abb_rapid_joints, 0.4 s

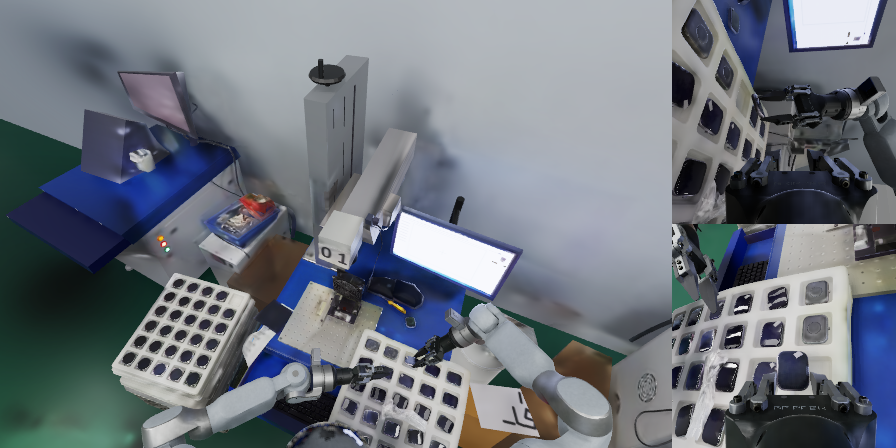R joints 16 34 -80 72 52 -15 -68, 454 -250 85, -14 63 -77, 92 -22 -34, 40. L joints 38 -49 36 -102 -131 20 0, 386 -147 158, 21 -96 -18, 4 -17 98, 32. Camera -40 -18 1295, 68 4 -73, 5 -100 -1
T_ROB_R: MoveAbsJ [16.0,34.1,-80.3,72.2,52.4,-14.8,-68.3], vmax, fine, tool0;
T_ROB_R: g_MoveTo 39.8;
T_ROB_L: MoveAbsJ [38.3,-48.6,35.7,-102.4,-131.0,20.1,0.1], vmax, fine, tool0;
T_ROB_L: g_MoveTo 32.0;

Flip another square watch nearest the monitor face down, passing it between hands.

T_ROB_R: MoveAbsJ [21.2,28.8,-79.0,82.4,47.1,-9.1,-69.4], vmax, fine, tool0;
T_ROB_R: g_MoveTo 0.2;
T_ROB_L: MoveAbsJ [38.3,-48.0,35.7,-102.5,-131.1,20.5,0.6], vmax, fine, tool0;
T_ROB_L: g_MoveTo 33.0;
